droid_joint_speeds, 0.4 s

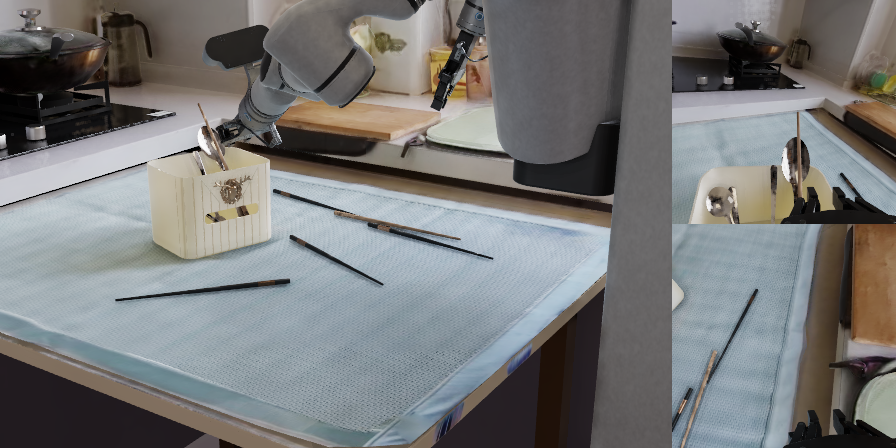R joints 36 37 -147 -113 -108 -38 222, 339 -326 172, 37 8 -93, 21 -98 -1, 19. L joints -25 -98 127 85 156 17 -213, 493 55 165, 71 -53 -46, -51 -84 17, 20. Camera -435 1183 511, 52 -79 -32, -84 -55 -1

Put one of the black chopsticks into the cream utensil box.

[0.00, 0.00, 0.00, 0.00, 0.00, 0.00, 0.00, 0.69, -0.17, 0.16, -0.10, 0.63, -0.23, 1.10, -0.17, 0.68]
